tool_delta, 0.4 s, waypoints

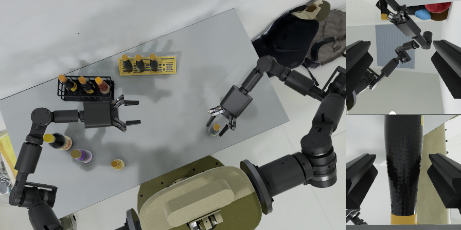R 183 1416 200, -51 53 -67, 80 1 -60, 55. L -128 1260 241, 97 24 10, -10 0 99, 63. Camera 1503, 0 98 18, 100 0 0

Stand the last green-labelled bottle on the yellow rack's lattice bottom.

R500500502500500500445 L500500500500500500501
